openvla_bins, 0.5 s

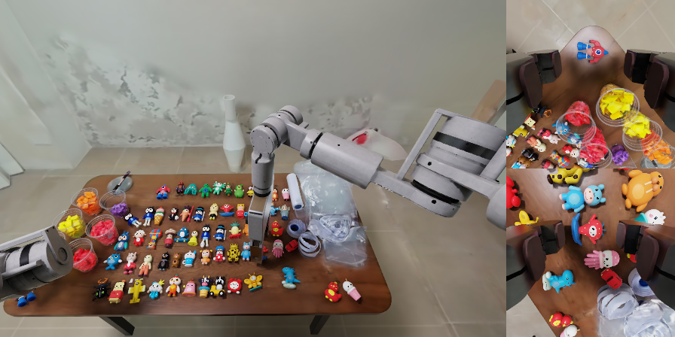R 25 266 825, 1 73 68, 27 -66 70, 86. L -699 290 673, -7 78 62, -70 -48 53, 100. Base. Camera 801, -1 -73 -68

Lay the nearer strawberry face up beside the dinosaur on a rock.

128 131 132 129 129 128 220 128 128 128 128 128 128 250 128 128 128
